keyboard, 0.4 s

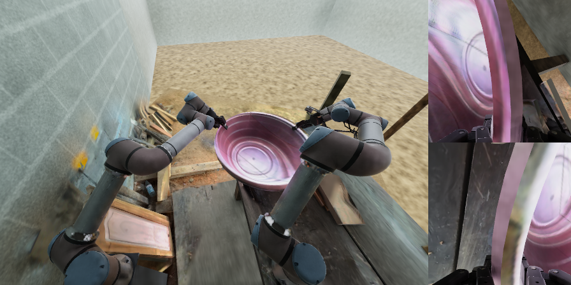R 540 746 800, -60 77 21, -77 -49 -41, 35. L 62 746 808, 70 70 -13, -63 69 36, 35. Camera 926, -1 74 67, 100 1 0

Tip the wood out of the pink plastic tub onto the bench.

R> a1 f2 w1 x35 L> a1 f2 w1 x35
